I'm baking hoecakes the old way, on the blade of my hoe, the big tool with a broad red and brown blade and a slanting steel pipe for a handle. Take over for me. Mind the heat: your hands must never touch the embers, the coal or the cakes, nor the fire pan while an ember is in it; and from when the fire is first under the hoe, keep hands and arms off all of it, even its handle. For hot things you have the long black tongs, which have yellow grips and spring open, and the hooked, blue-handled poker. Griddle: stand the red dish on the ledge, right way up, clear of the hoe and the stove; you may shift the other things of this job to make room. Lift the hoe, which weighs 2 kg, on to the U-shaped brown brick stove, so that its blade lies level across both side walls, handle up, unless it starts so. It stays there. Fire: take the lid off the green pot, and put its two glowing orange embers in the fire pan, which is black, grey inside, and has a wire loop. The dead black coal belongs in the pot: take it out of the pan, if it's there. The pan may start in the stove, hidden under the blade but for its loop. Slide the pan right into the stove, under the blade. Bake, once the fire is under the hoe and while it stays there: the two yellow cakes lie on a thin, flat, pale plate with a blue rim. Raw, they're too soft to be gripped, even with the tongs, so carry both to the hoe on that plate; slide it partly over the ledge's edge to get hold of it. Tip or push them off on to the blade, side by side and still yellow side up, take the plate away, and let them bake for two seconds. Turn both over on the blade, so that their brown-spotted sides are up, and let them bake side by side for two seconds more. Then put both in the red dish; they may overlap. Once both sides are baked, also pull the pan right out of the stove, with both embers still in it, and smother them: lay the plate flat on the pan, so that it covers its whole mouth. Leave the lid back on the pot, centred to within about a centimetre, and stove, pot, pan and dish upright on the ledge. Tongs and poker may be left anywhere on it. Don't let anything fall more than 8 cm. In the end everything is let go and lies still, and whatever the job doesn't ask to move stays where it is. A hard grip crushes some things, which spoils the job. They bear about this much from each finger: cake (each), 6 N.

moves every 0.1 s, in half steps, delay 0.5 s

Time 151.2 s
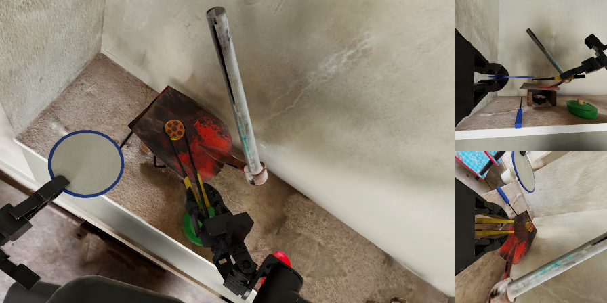C561 R565707300468542585594505533036e637636200 L490706299566501575499600500005e392651267

R530500465496500499490
R538496454
R550496444496500497490
R530498465
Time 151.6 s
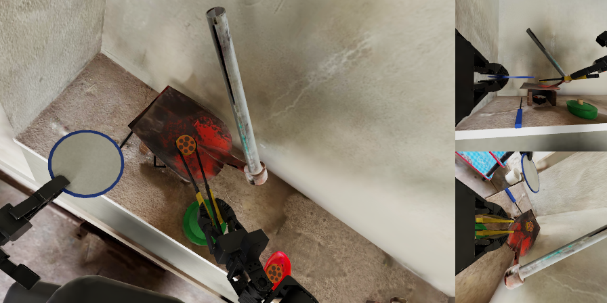C561 R574707290468544584594504533036e635632183 L490706299566501575499600500005e392651267

R532500465
R540498454498498500490
R558504445494500497490
R538500468e472488461
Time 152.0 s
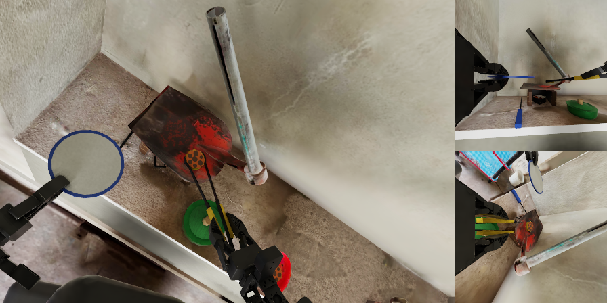C561 R581706281468546583594504535036e631628169 L490706299566501575499600500005e392651267

R538504468e473490467
R546502459498500498490
R560508447
R538504466
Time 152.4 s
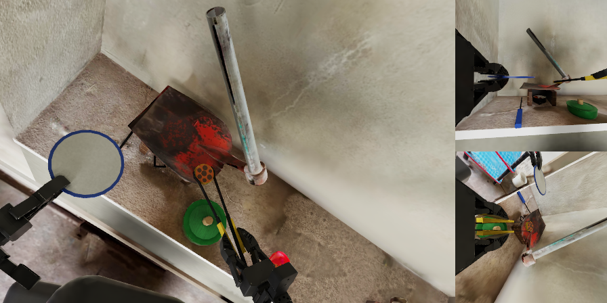C561 R588705272467548581593504536036e625624158 L490706299566501575499600500005e392651267

R540506468496500497490
R546506459
R563508452496500497490
R540508466
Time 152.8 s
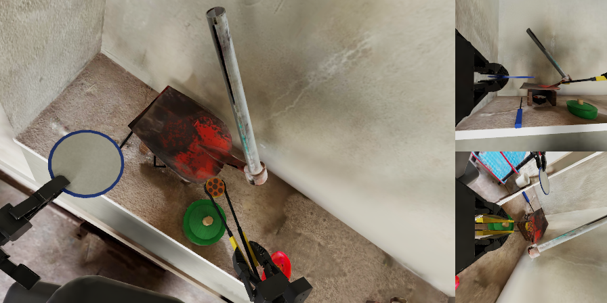C561 R597706265467549581593503536036e619620151 L490706299566501575499600500005e392651267

R542508471496500497490
R549508462
R565510454496502497490
R542508471
